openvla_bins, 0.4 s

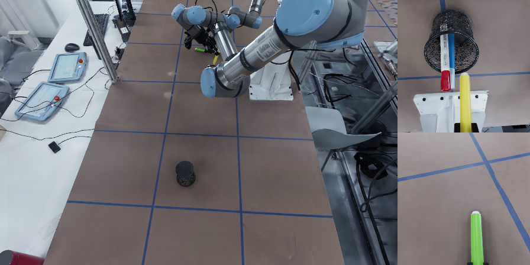R 54 -586 1665, -53 31 79, 32 -79 53, 14. L 104 -460 1339, 67 45 59, 7 -83 55, 14. Camera 1067, -1 -56 -83

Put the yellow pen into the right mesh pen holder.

128 128 128 128 128 128 19 116 156 173 123 128 129 10
